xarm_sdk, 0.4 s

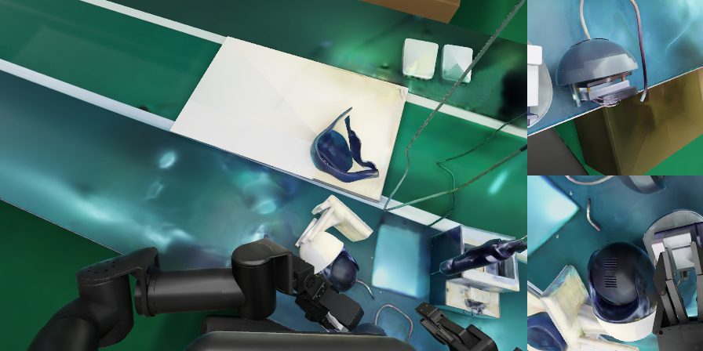R 163 -310 212, 57 37 -73, 57 47 68, 31. L 153 -147 98, -39 -54 -75, -81 59 0, 26. Camera 167 22 892, 40 2 -92, 4 -100 0
right.set_servo_cartesian([162.5, -310.4, 211.7, 137.1, 3.2, 126.5])
right.set_gripper_position(244)
left.set_servo_cartesian([152.9, -146.6, 97.7, -179.9, -41.5, -126.1])
left.set_gripper_position(209)

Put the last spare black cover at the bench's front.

right.set_servo_cartesian([162.6, -310.5, 211.8, 137.1, 3.3, 126.4])
right.set_gripper_position(236)
left.set_servo_cartesian([151.0, -147.8, 69.6, -180.3, -41.4, -125.8])
left.set_gripper_position(349)
